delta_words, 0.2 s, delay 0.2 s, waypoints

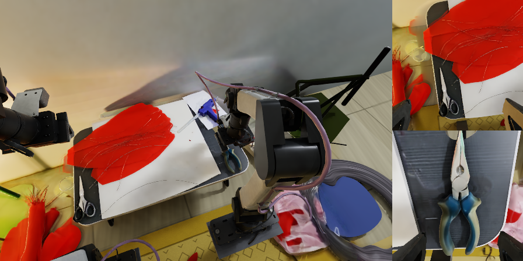R 129 631 407, -1 100 1, 95 0 31, 63. L -347 420 300, -7 89 45, 97 -4 22, 82. Camera 693, 0 80 61, 100 -1 0

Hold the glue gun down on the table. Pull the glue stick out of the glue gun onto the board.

R left 6 up 20 away 5 tipnear 1 cw 3 open 1 L right 25 down 17 away 23 tipaway 1 cw 4 tipleft 1 close 4
